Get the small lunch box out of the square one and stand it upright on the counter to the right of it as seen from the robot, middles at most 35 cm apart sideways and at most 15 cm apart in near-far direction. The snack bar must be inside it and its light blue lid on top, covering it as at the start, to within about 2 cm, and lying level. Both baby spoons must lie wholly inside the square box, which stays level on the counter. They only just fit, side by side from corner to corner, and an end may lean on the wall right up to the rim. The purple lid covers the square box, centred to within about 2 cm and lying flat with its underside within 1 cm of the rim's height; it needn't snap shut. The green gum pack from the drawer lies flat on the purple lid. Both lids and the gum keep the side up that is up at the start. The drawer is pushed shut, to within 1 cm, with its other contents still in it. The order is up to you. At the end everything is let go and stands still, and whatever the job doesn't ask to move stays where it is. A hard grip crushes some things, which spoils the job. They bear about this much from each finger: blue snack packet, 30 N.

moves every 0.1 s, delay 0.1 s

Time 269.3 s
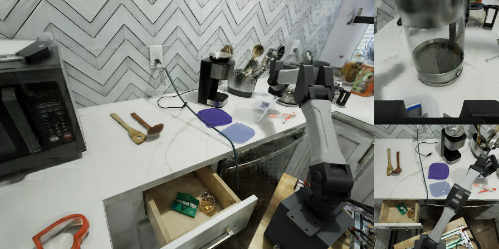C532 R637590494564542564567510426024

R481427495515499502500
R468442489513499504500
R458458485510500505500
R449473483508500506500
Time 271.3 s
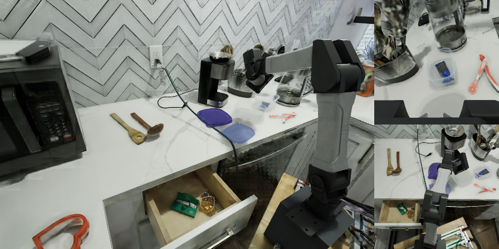C532 R590576463557542571565530430024

R478492456505502504500
R486491468505503504500
R488492467505503503500
R489494464505502503500
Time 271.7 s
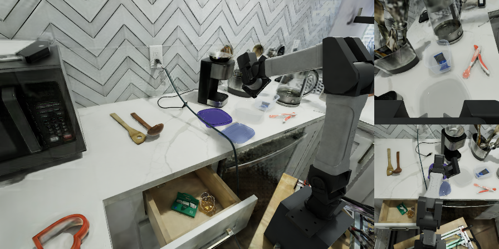C532 R583576452555542572564534431024

R487497456505502503500
R485498453506501503500
R487498454507501503500
R492499456506501503500
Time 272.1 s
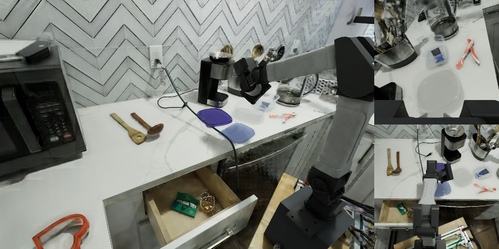C532 R577579438554541573564537432024

R496507461504502501500
R497514465502502500500
R499515472
R500523478498501497500
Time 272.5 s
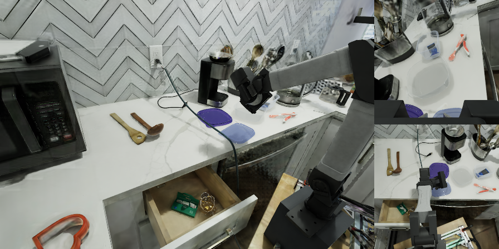C532 R575583428554541574564537433024

R501526484496501495500
R501520489497501496500
R500525491495501494500
R501529492493500493500
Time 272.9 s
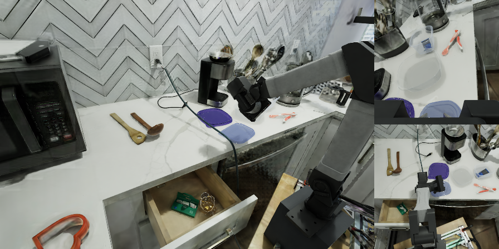C532 R576590424556541572565532431024

R502530492492500493500
R502527492493500493500
R502521493494500495500
R501518493495500495500
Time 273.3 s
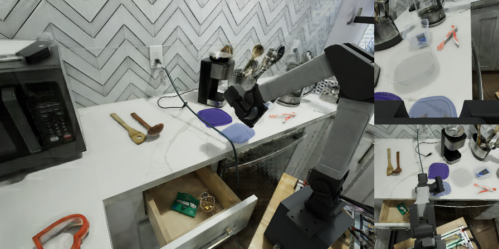C532 R576598423558543569566524429024

R501516493496500496500
R501515494496500496500
R501514494497500496500
R501513494497500496500
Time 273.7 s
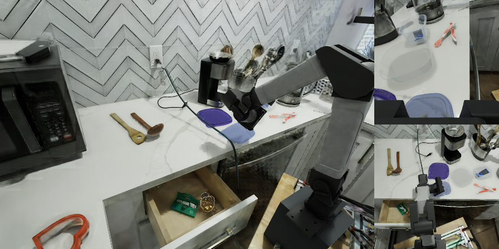C532 R576601423559544567567520428024

R501512494497500496500
R500510494498500497500
R500507494498499498500
R500505495
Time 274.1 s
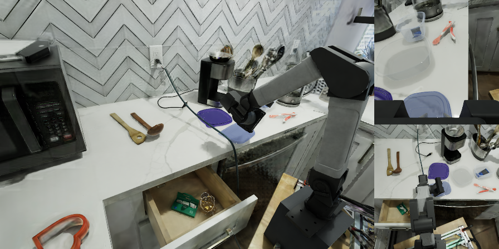C532 R577603423560544567567518428024

R500505495
R500504495
R499503496
R499503496
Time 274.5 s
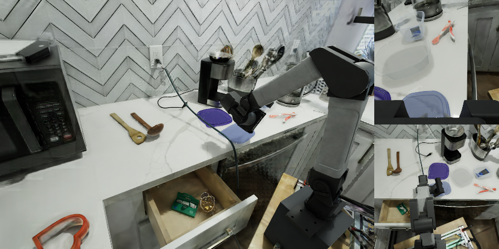C532 R577604422560544566567517428024

R498501498
hold
hold
hold
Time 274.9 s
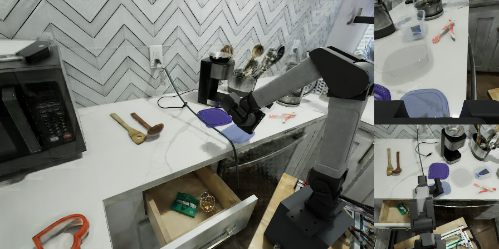C532 R576604421560544567568516428024

hold
R502503498499502498500
R504506497499504498500
R503505497499504498500
R501504499499504499500
R499501502500503500500
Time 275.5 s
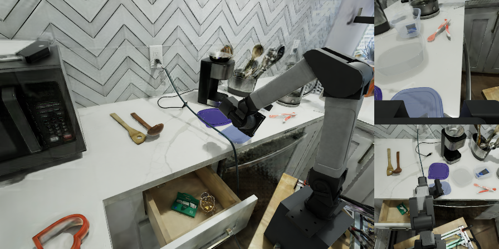C532 R579608419564544563566511426024

R497499504501503501500
R497499505501502501500
R496500505501501500500
R496500506
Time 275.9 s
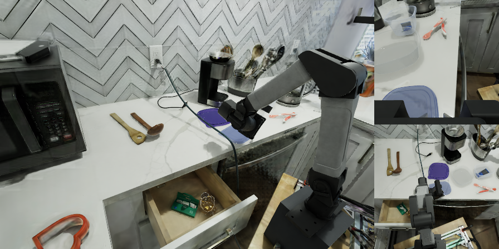C532 R579610418565544561565508425024

R496501506501501500500
R496502506500501501500
R495502506
R495502506500501501500
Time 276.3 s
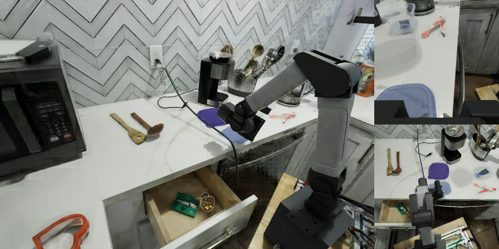C532 R580612417566544560565505424024

R495502506
R495502505500500501500
R496505504499500501500
R496508503498500500500
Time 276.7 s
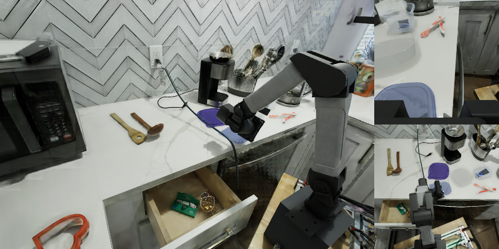C532 R580613418568543560565504424024

R500500500500500500500
R500500500500500500500
hold
hold
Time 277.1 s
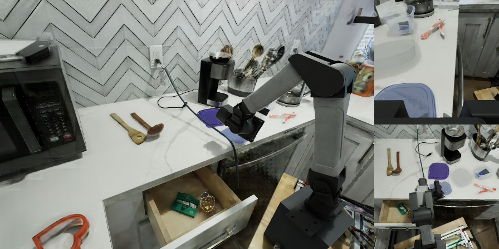C532 R581613418569541560565503424024

R499501500499500501476
R499501500499500501476
R499501499499500501489
R499501499499500501491
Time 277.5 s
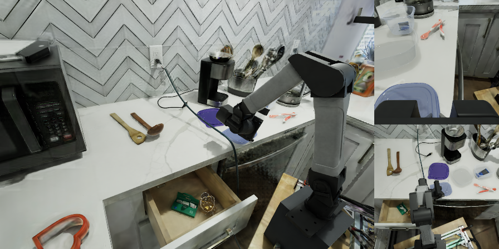C532 R581612418569541560565503424010

R499501499499500501491
R499501499499500501491
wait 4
R496483504505500505491
R494464507510500510491
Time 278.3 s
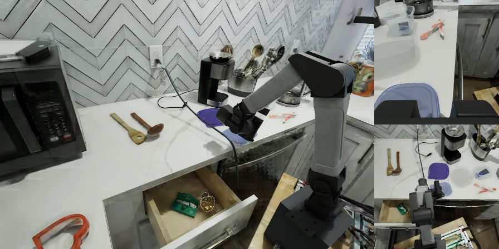C532 R581612418569541560565503424010

R492444509516500514491
R493428512521500516491
R495432511521501514491
R498443509517501511491
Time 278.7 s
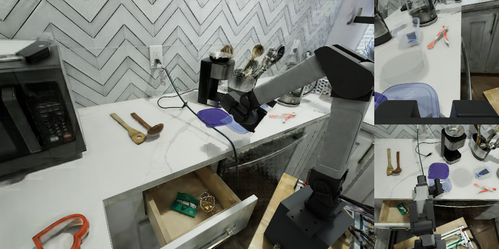C532 R578595420562541567563525426010

R499452508515501510491
R498451508515501510491
R499448514514501510491
R500446520513502509491
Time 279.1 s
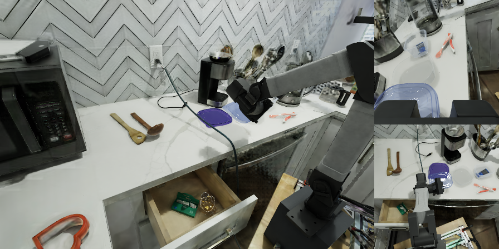C532 R577585420558540571561537430010

R502457534508502505491
R506467543503502502491
R507479539500501499491
R506492541497500497491
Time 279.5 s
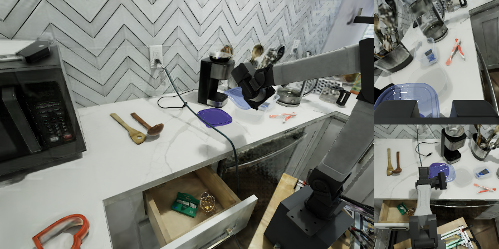C532 R578576431558540571556542429010

R506497543496499496491
R506495545498499497491
R511489548500499497491
R513485549501499498491
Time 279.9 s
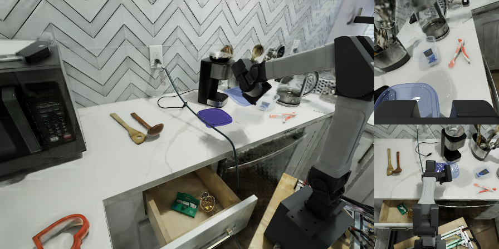C532 R581579441560544567558533426010

R513484548502499498491
R516484549502499498491
R519487547502498497491
R520488547502498496491
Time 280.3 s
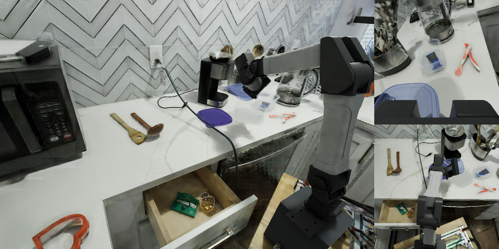C532 R586578453560546566559530425010

R524489546502498496491
R525488547502498496491
R524487543503498496491
R527488543503498495491
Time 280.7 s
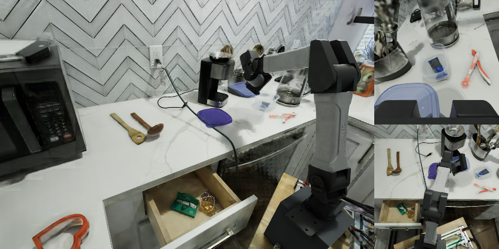C532 R592578463560546565560527425010

R530489542503498495491
R528489539503498495491
R532490538503498494491
R534490537503498494491
